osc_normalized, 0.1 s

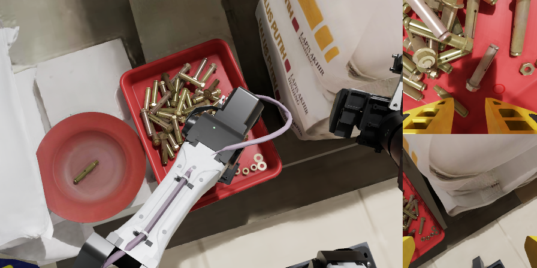R 213 -307 324, 46 -26 -85, -51 -86 -1, 94. L 275 -75 64, 13 3 -99, -68 -72 -11, 26. Camera 105 -10 954, 24 -7 -97, -30 -96 0

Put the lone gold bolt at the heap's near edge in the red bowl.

[0.000, 0.000, 0.000, 0.000, 0.000, 0.000, -1.00, 0.002, -0.022, -0.027, 0.030, -0.030, -0.154, 0.45]
